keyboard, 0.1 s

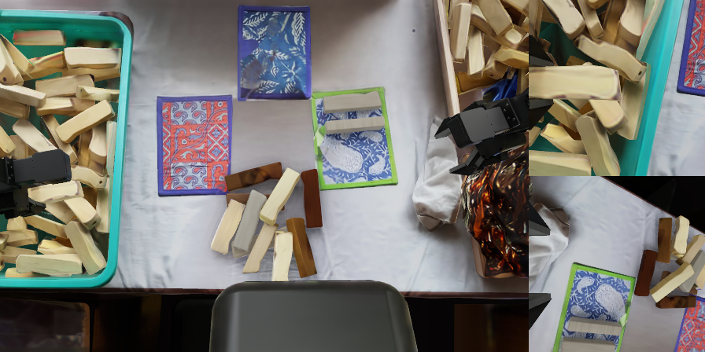R 310 977 226, -41 90 -15, -34 1 94, 55. L -395 1027 158, 12 99 1, 18 -1 -98, 29. Camera 1171, 0 98 19, 100 0 0

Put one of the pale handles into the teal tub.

L> a13 f12 w2 q1 j1 x29
